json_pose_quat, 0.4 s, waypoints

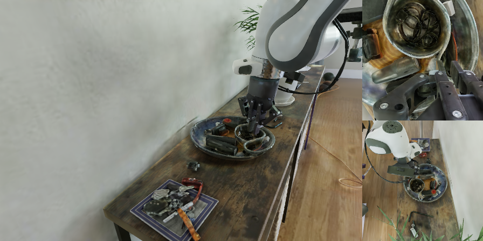R 542 -160 98, 11 -1 -99, -94 33 -11, 16. Camera 370 433 421, 54 -72 -43, -82 -57 -7
{"arm": {"position": [0.542, -0.160, 0.098], "rotation": [0.042, -0.579, 0.813, -0.038], "gripper": 0.016}}

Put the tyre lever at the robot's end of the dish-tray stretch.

{"arm": {"position": [0.523, -0.149, 0.085], "rotation": [0.046, -0.622, 0.779, -0.062], "gripper": 0.015}}
